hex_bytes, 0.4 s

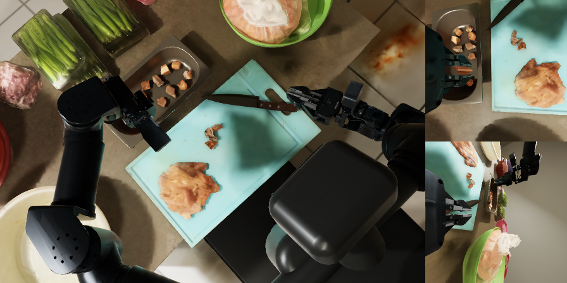R 217 880 268, -85 28 44, 47 6 88, 8. L -186 911 214, 4 100 5, -78 6 -63, 21. Camera 1012, 0 99 16, 100 0 0

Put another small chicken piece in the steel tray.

800800800800800800E9775E86C96B80D81189FDB5
